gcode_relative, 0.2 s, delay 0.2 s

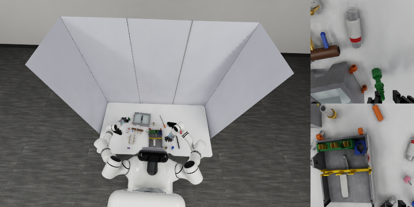R 299 -130 109, -9 18 -98, 0 -98 -18, 18. L 520 319 83, 62 -17 -77, 30 95 3, 28. Camera -82 -11 1504, 50 2 -87, 6 -100 1

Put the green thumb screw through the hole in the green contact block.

T1 G91 G1 X0.0 Y0.0 Z0.0 A0.0 B0.0 C0.0 S17.8
T2 G91 G1 X6.1 Y-1.2 Z-7.6 A0.2 B0.2 C-0.4 S29.0
